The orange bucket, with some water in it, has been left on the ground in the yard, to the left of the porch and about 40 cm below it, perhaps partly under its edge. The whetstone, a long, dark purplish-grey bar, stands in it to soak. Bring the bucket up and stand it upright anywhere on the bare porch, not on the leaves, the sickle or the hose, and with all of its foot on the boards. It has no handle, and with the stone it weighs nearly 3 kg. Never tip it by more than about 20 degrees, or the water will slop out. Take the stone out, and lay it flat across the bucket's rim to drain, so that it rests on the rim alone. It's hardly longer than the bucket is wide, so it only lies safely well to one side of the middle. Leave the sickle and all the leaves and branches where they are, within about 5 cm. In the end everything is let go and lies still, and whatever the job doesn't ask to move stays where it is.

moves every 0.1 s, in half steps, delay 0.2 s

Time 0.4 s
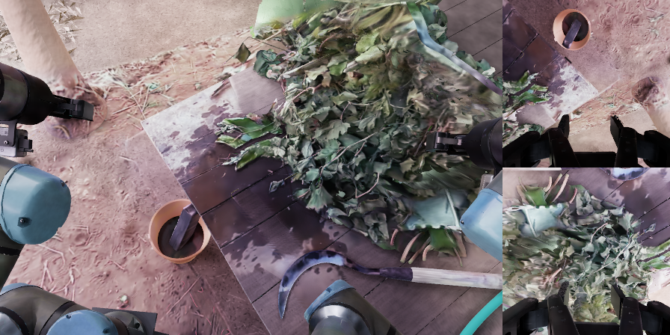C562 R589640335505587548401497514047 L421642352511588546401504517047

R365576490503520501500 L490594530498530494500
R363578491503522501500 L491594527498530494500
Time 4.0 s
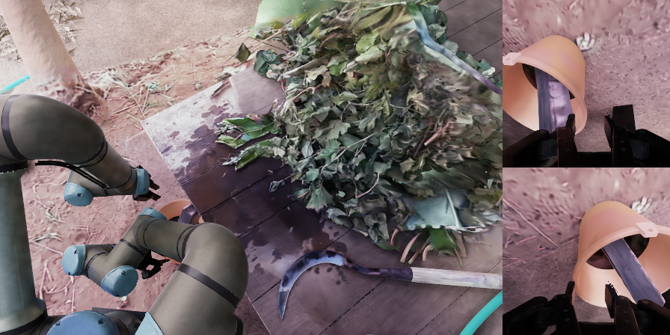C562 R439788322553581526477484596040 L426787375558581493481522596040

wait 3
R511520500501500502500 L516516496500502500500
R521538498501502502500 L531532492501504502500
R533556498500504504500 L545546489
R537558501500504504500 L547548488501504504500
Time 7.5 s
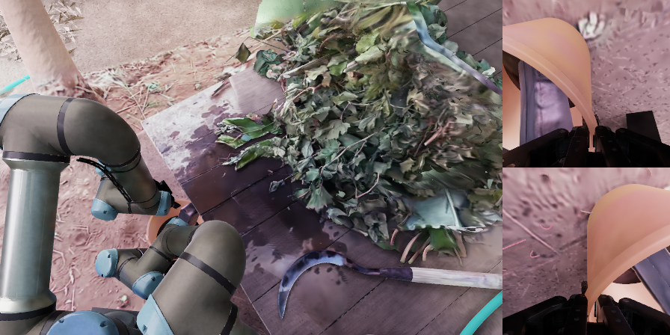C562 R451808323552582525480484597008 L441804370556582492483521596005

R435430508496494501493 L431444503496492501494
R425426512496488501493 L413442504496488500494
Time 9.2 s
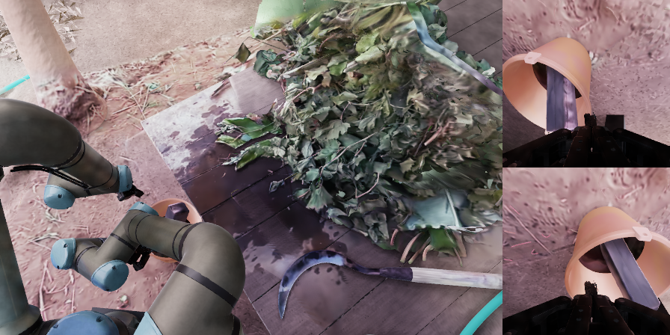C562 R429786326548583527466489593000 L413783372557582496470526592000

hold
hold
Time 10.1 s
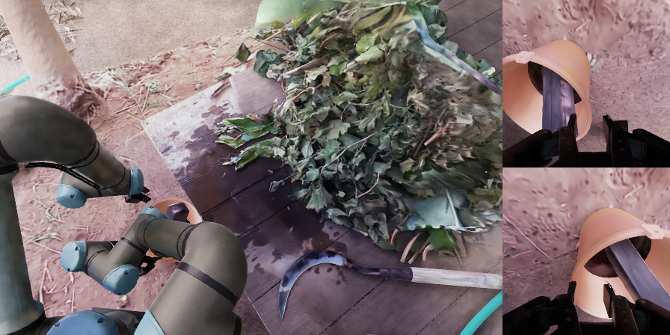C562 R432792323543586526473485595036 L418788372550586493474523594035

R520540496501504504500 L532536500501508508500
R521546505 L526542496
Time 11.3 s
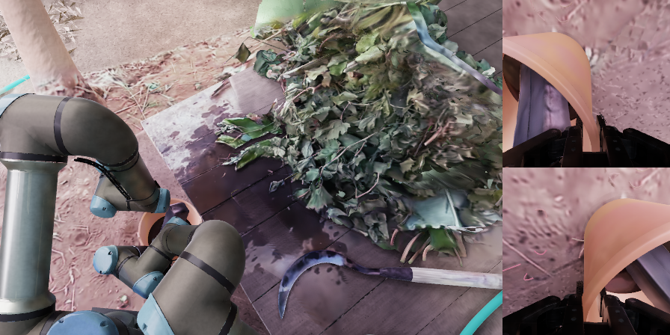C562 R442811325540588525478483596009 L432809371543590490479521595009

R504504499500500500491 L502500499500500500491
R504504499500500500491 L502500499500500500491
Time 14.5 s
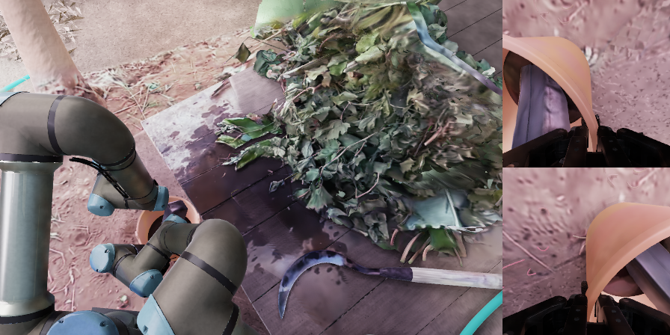C562 R441807325540588524478483596008 L431805371543590491479520596007

R445446502 L452460493
R432436503499500503492 L437450492
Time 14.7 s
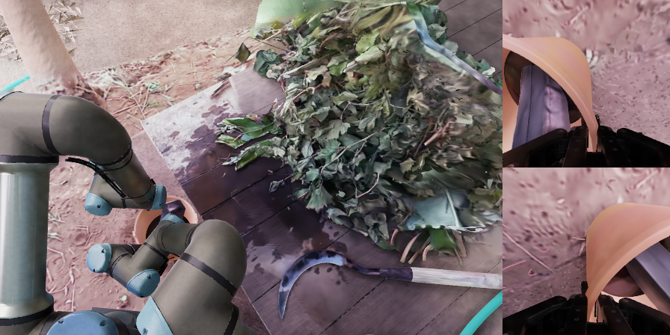C562 R438804324541588524478484596008 L428802370543590490479521595007

R426432503 L431444494497500499492
R420422505497494503492 L421436496496496500492
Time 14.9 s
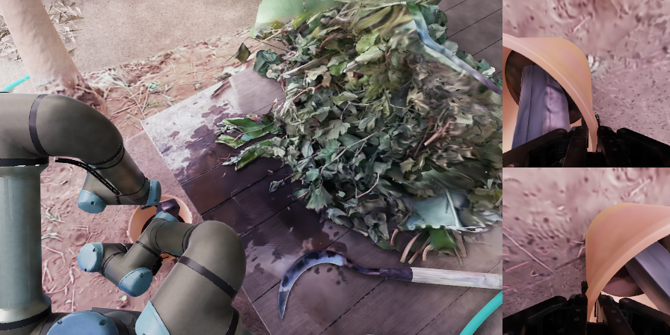C562 R434801324541588524478484596008 L424799370544589489478522595007

R419414508498492501493 L415432497494492500492
R432410513498484501493 L413428497496484500492
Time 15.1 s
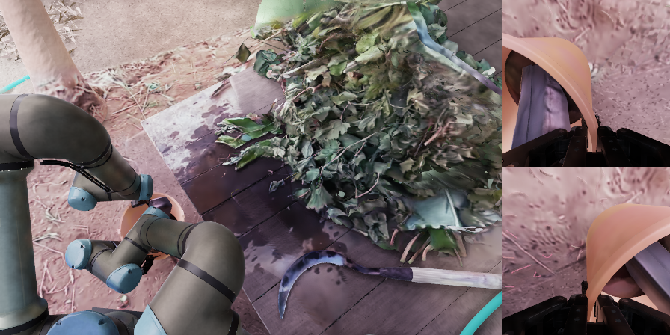C562 R427794323540589523478485596007 L416793369544589488478523595007

R442408516498480501493 L418426498495480498492
R469416520499472503493 L432428496497474499493
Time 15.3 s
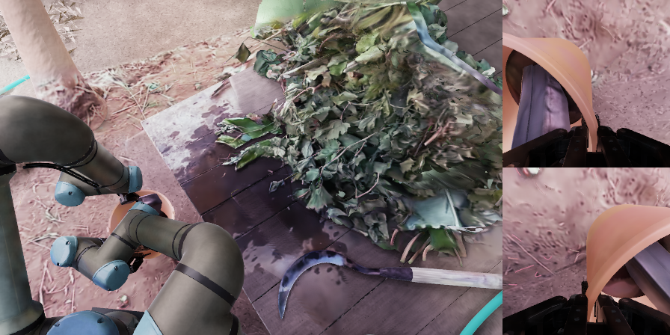C562 R420787324540589523474487596008 L408786369544589489474525593007

R481420522501472502493 L445432496497470499493
R498430522503470503493 L459440494500470500493
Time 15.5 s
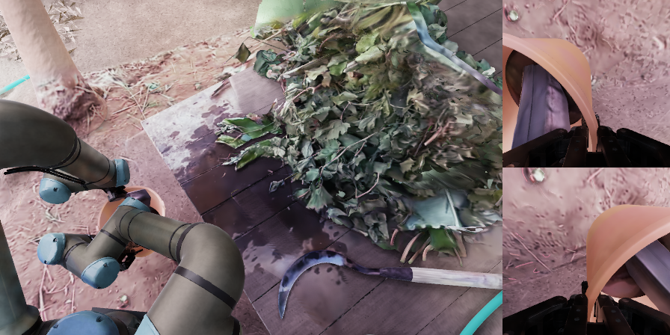C562 R418781325538589524468488594007 L402781369546589491469526591007

R501434525503470503493 L466446494500470500493
R509440524503470501493 L475450490500470500493
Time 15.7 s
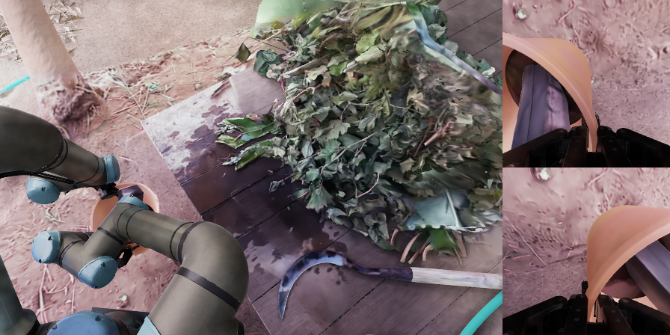C562 R417774326535589528457489590007 L396774369546588496458526587007

R512440525503470501493 L477450490500468500493
R515442527503470503493 L482452488499470498493
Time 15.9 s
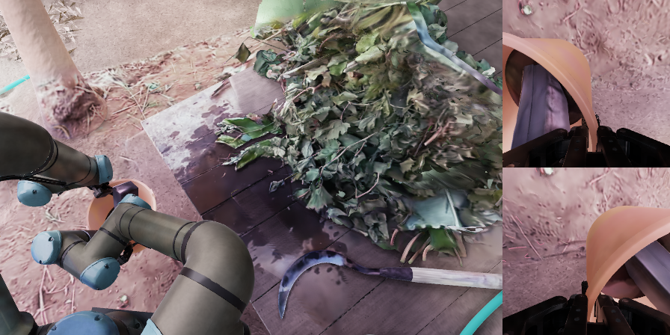C562 R418769328532589532448489585007 L394770368546589501450526583007

R515442528501470504493 L484454487499470498493
R516444530501470504493 L489454487499470498493
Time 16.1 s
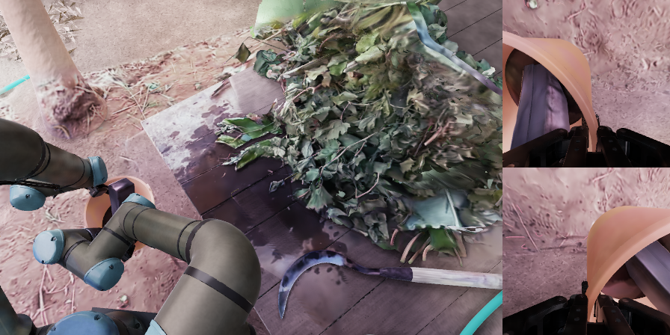C562 R420765329529589535440489579007 L392765367546589505442526577007

R517444528503470503493 L490454485500470500493
R518444530503470503493 L493454483500470500493
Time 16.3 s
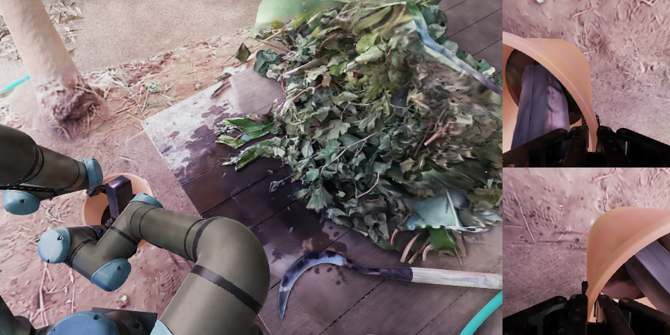C562 R422761331526589537433489573007 L390761366546589510435526571007

R518442530503472503493 L495454482500470500493
R518442530501472504493 L497454482499470498493
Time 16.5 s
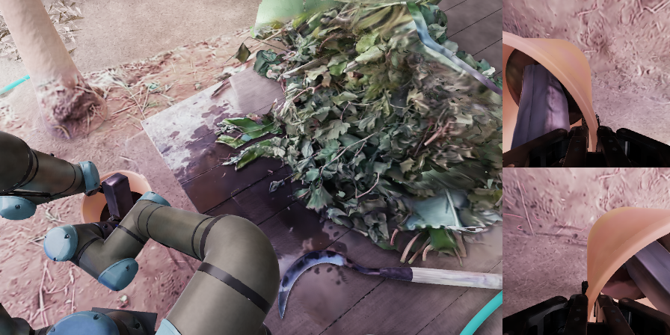C562 R424758332523589539428489568007 L390758365545589513430526566007

R517442528502470506493 L498454479499470498493
R517442528501470504493 L502454478499470498493
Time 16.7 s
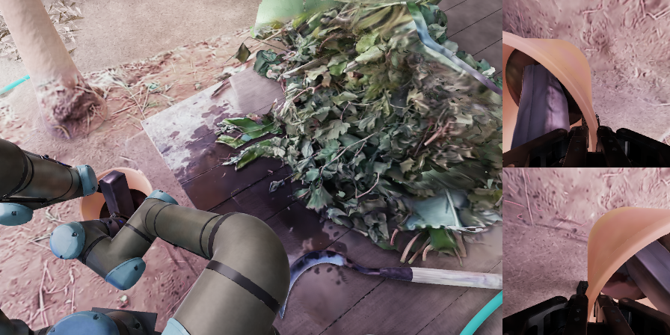C562 R427753335519589541420489559007 L389753364543589518422525558007

R517442528503470503493 L505452479500470500493
R515440527501470504493 L506452476500470500493
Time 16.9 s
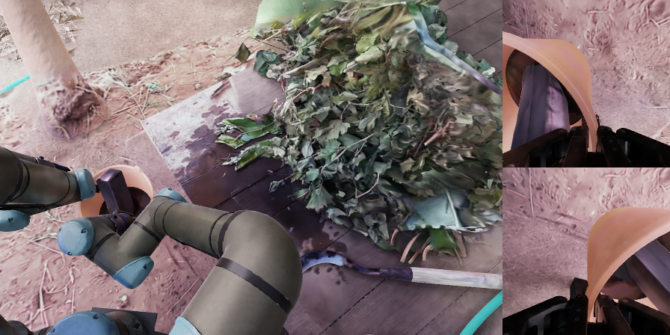C562 R430749337514590542415489551007 L389749362541588522417526550007

R515438527502470506494 L508450477500470500493
R515436527502470506494 L512448476499470498493
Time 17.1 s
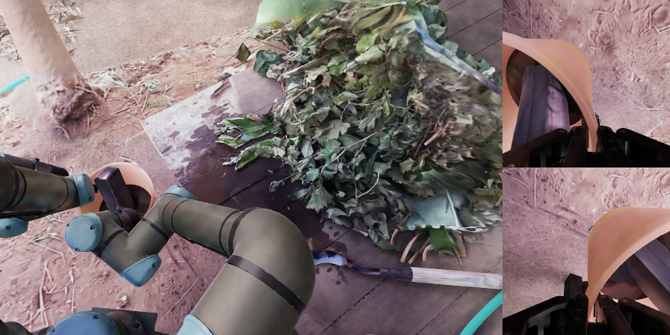C562 R432745339510589543410490543006 L389745360538589526413525541007

R516436526504470505494 L514446475499470498493
R515430522501470504494 L517442472499470498493
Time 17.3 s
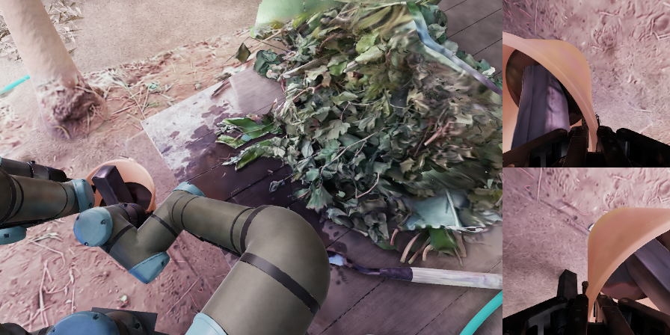C562 R434742341507590544407489536006 L389742358536589529410526535007

R516428519501470504494 L519438471502470499493
R517418515501470504494 L524428467502472499493
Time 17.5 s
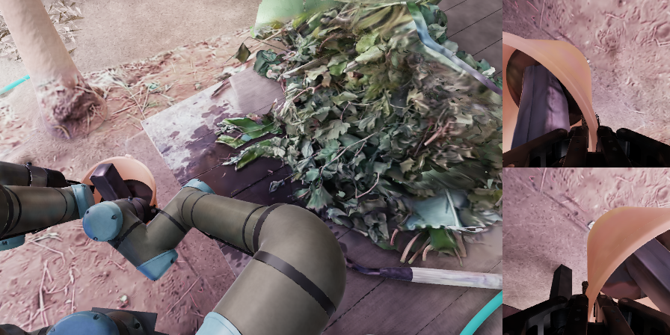C562 R436737343502590544404489527006 L390737355533589532407526525007

R518412512502470506494 L527420464502472499493
R523398504501472504494 L534406461500474500493
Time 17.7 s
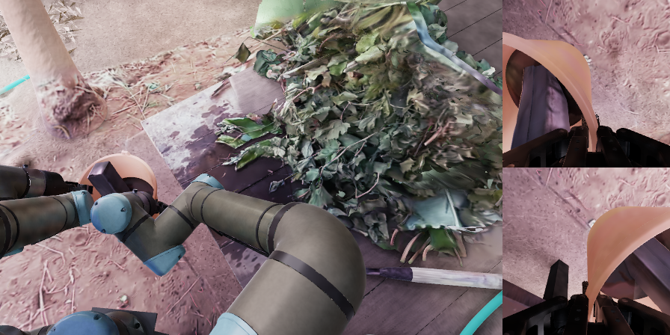C562 R439731345499590544402489518006 L392731352530589535405526516007

R526390496501474504494 L539398457502476499493
R534386483501482504494 L549392460502484499493
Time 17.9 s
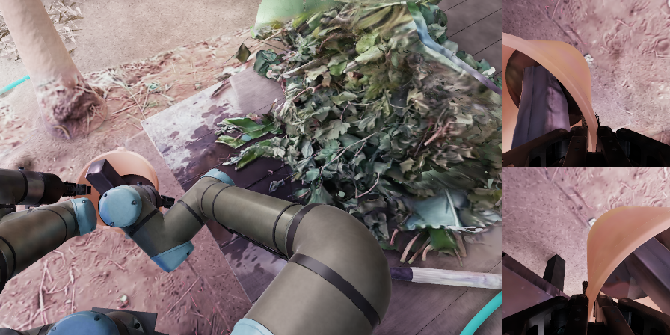C562 R442721346493590544401489507006 L394722348526589538404526505007

R537388475501488504494 L553394460502490499493
R548396469501494504495 L563400469
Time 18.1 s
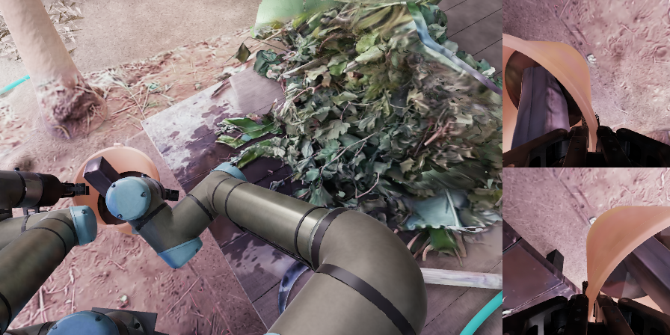C562 R446712345490590543401489500006 L398713343523589540403526499007

R559402469 L574404475
R575418473500500504495 L591418486
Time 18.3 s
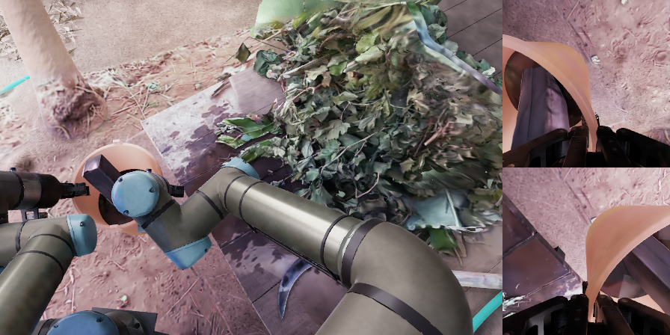C562 R451702342490589543401489499006 L403704340522589540403525497006

R592430482 L607430493502502499493
R596448488500502504494 L612448502502504499493
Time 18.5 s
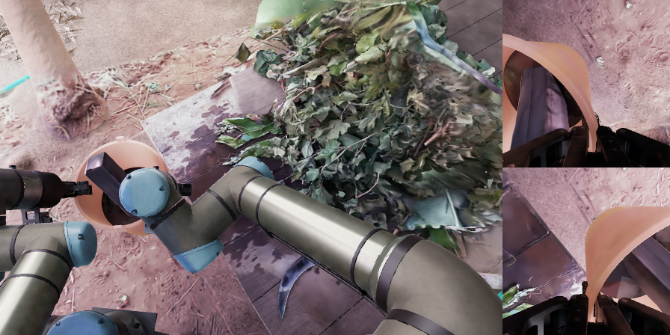C562 R458695340490590543401489499006 L410696338522589540403525497006

R500500500500500500495 L500500500500500500494
R500500500500500500489 L500500500500500500487
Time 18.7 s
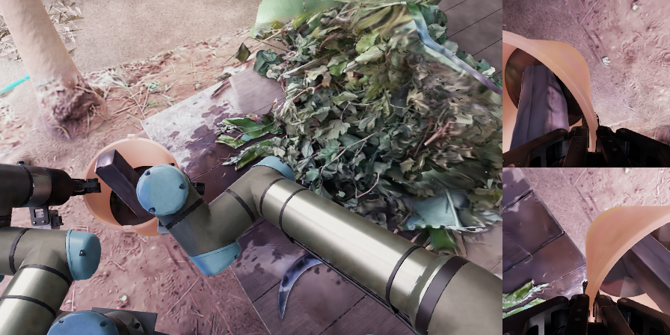C562 R463692339490590543401489499008 L416693337522589539403525498009

R485488499501498504495 L512490504502502499495
R481488496501498504494 L506494504502500499494
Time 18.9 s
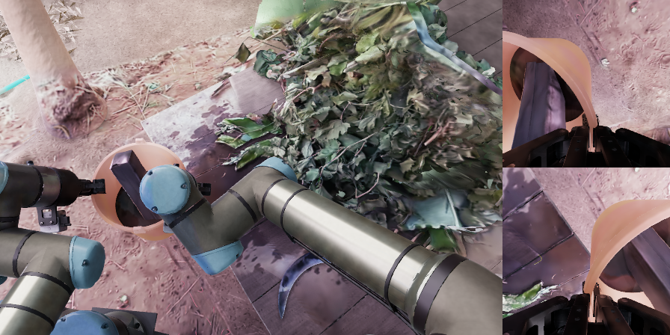C562 R466695340493590542400492501006 L417694337521590538403524497005

R484494498501498504495 L503494503501502497495
R475492501 L495492504
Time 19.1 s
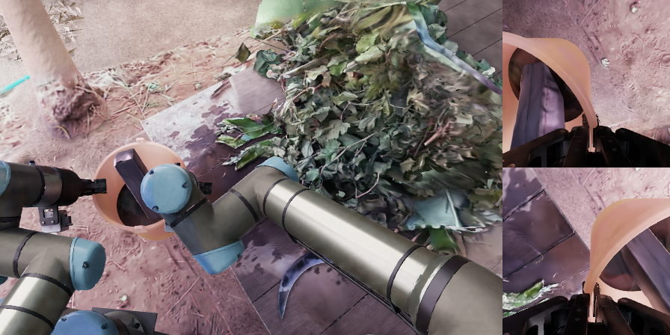C562 R466694340492590543400491501005 L417694337520590538403523497005

R478494498 L497494503
R475488508 L497486508
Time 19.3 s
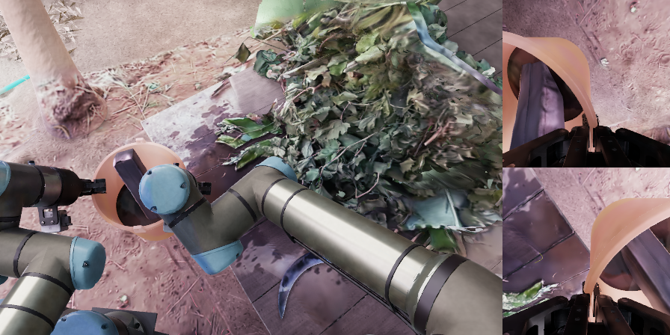C562 R466695339492590542400491500005 L416694337521590538403524497005

R464486506 L495480508506500498495
R480496497 L508492503
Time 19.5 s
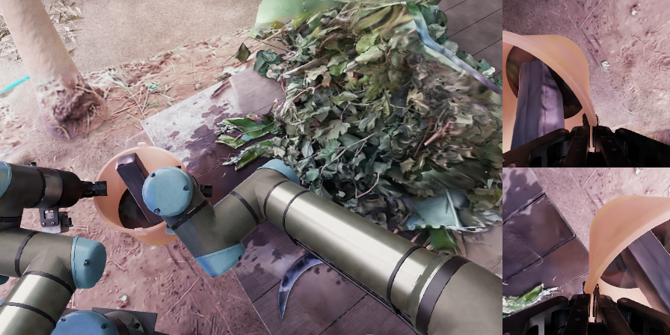C562 R465694340493590543400491500005 L415694337520590538403523497004

R482496498 L506492504
R486492497 L507490506
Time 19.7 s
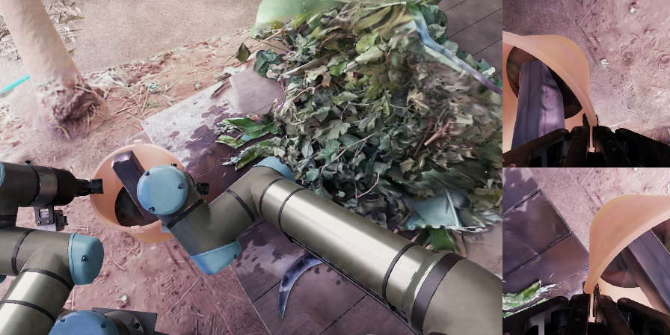C562 R464695340493590543400492501005 L415694337520590538403523496004

R477492501 L497486508
R482494498 L498478511507502497495
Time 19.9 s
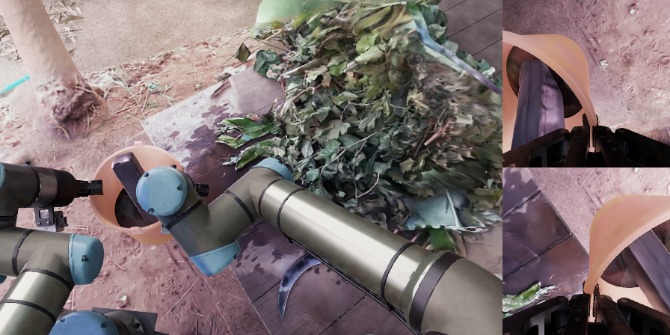C562 R464695340493590543400492501005 L414696336520591537403523496004

R482490503 L499472515508500499495
R489494498 L506492504
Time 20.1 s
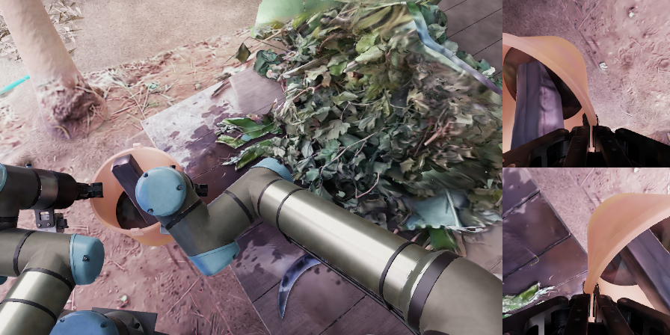C562 R463695340493590543400491501005 L413694337520590538403523497004

R489494498 L505492502
R489494498 L505492502
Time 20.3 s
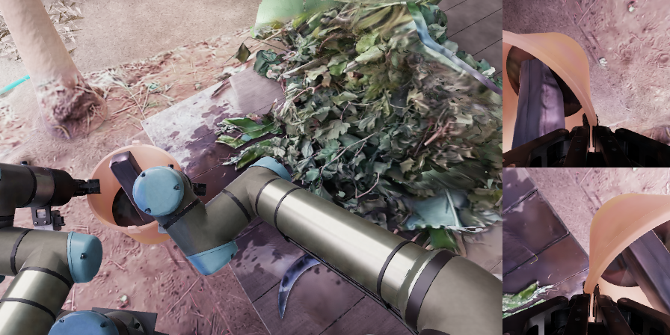C562 R463695340493590543400491501005 L413694337520590539403523497004

R489494500 L506492504
R489494500 L506492504
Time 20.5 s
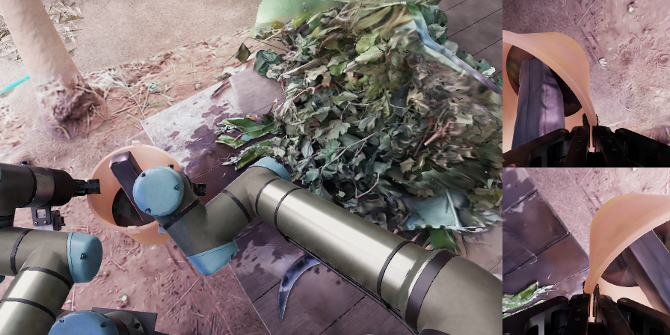C562 R463695339492590543400491500005 L413694337520590538403523496004

R489494500 L506492504
R494492500 L510492505
R496492501 L513492506
R503492503 L520492507
R510494503 L527492509
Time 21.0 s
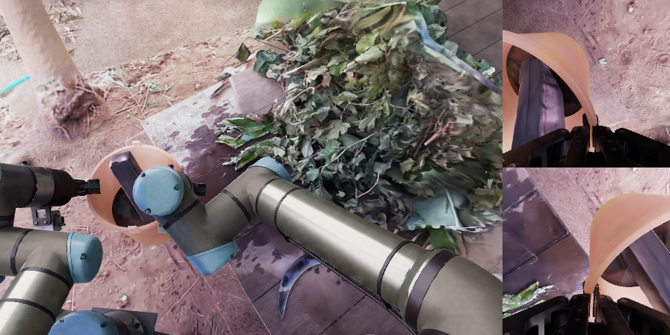C562 R463695340492590543400491500005 L413694337520590538403523496004

R515492505 L531492509
R522494507 L539492511
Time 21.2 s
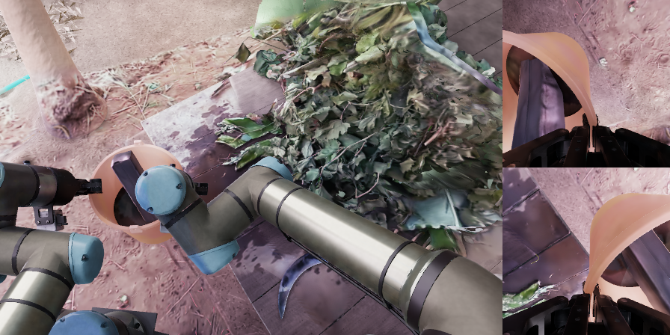C562 R464695340492590543400491500005 L414694337520590538403523496004

R524492508 L543492511
R536494510 L552492512
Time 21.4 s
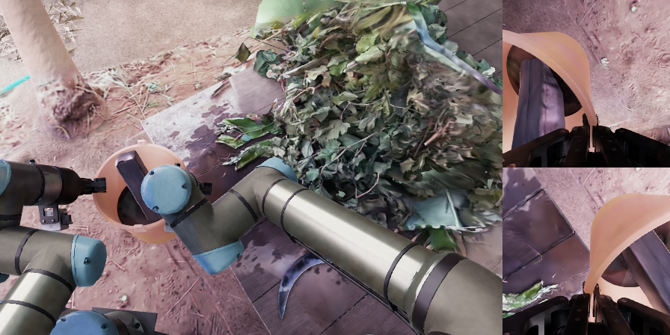C562 R467695340492590543400491500005 L417694338521590538403524497004

R533490509 L552492512
R543494511 L559492514
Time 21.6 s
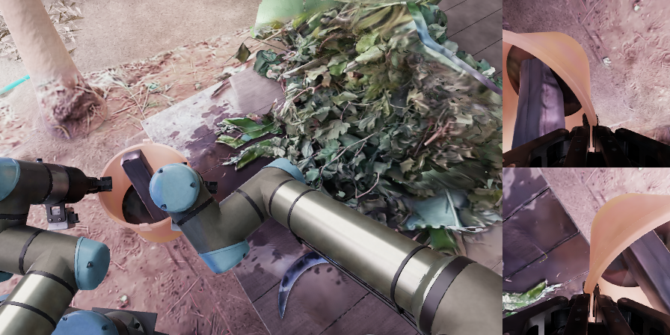C562 R470695341492590543400491500005 L421694339521590538403524497004

R538492509 L554492511
R543494511 L561492513
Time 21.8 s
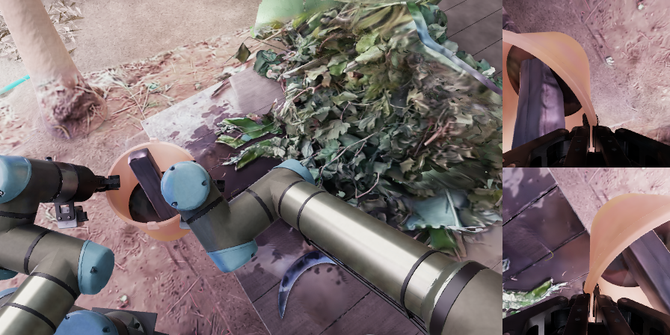C562 R475695342492590543400491500005 L425694340521590538403524497004

R537492507 L554492511
R542494509 L560492511
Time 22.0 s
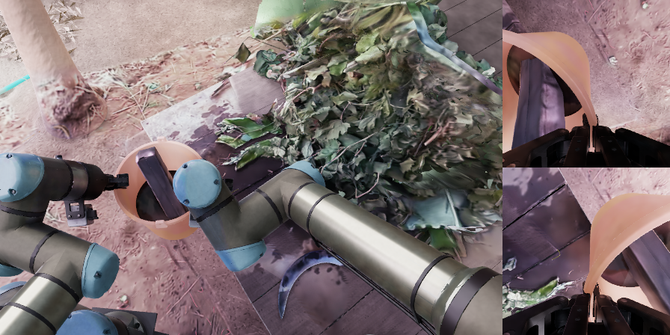C562 R478695343492590543400491500005 L429694341520590538403523497004

R537492507 L554492511
R542496509 L560492511
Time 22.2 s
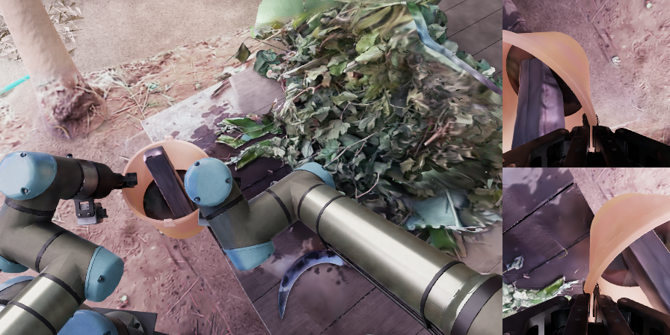C562 R483695344492590543400491500005 L434694342521590538403524497004

R536494505 L554494511
R543496507 L561492508
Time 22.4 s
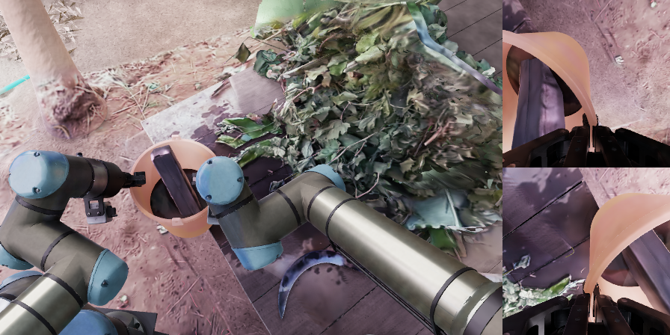C562 R488695344492590543400491500005 L438695342521590538403523497004

R537494507 L555492509
R544496509 L561492508
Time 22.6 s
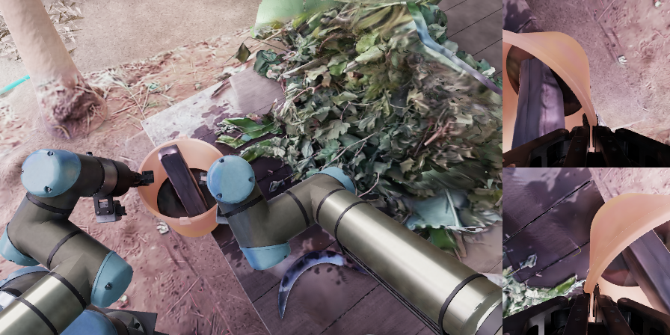C562 R492695345492590543400491500005 L442695343520590538403523497004

R536494505 L556492511
R543496505 L561492508
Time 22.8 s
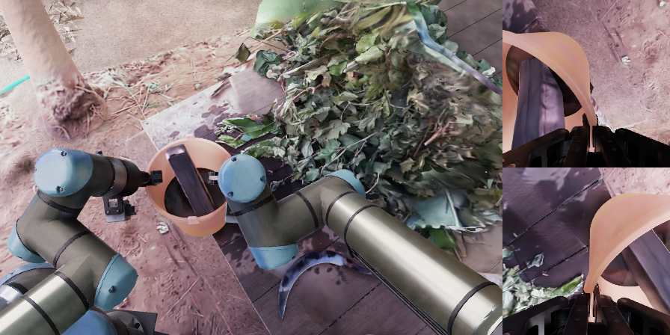C562 R497695346492590543400491500005 L447695343520590538403523497004

R538494504 L555490509
R541496506 L559490509
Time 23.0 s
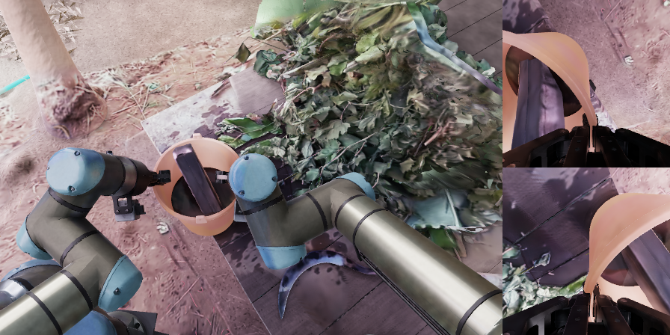C562 R502695346492590543400491501005 L452695344520590538403523497004

R538496504 L557492510
R540498504 L559492507
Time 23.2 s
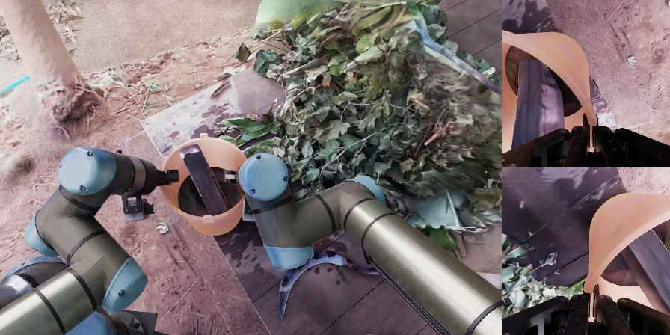C562 R506696347492590543400491501005 L456695344520590538403523497004

R537496503 L556492506
R540496504 L559492507
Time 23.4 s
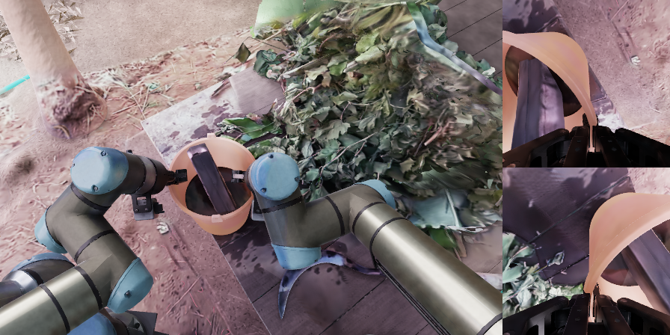C562 R511696347492590543400491501005 L461696345520590538403523497004

R537496503 L557492508
R537498503 L554492507
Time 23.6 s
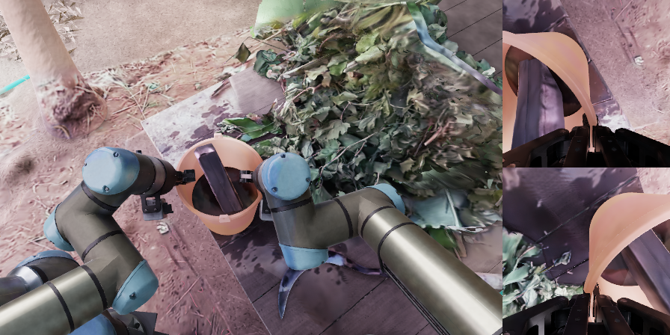C562 R514696347492590543400491501005 L464696345520590538403523497004

R530498501 L547490505
R526498501 L545490504
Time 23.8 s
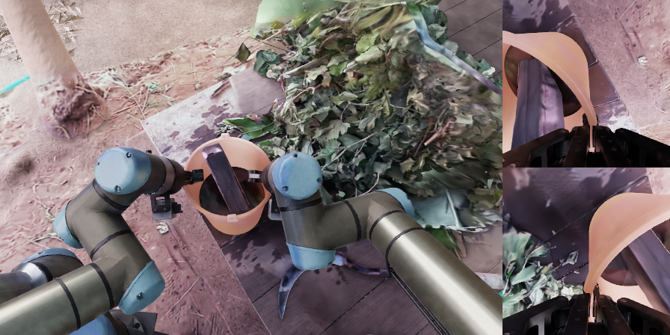C562 R518696347493590543400491501005 L468696345520590538403523497004

R520496501 L536490505
R515498501 L532492505
